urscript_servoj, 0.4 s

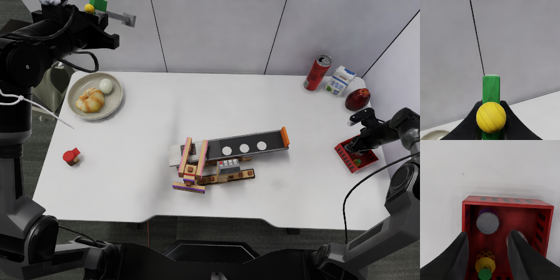R joints -28 112 -76 9 53 -64, 363 -455 71, 15 9 -98, 52 -86 0, 31. L joints -10 85 -119 -1 62 9, 407 232 509, 88 -17 -44, -25 -96 -11, 10. Camera 2 0 859, 42 3 -91, 4 -100 -1
servoj([-0.4834, 1.9635, -1.3264, 0.1644, 0.9244, -1.1094]) # right
rq_move(176) # right
servoj([-0.1660, 1.4910, -2.0742, -0.0236, 1.0810, 0.1619]) # left
rq_move(230) # left

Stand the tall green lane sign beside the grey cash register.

rq_move(178) # right
servoj([-0.3198, 1.5104, -2.1119, -0.0515, 1.1080, 0.2279]) # left
rq_move(255) # left
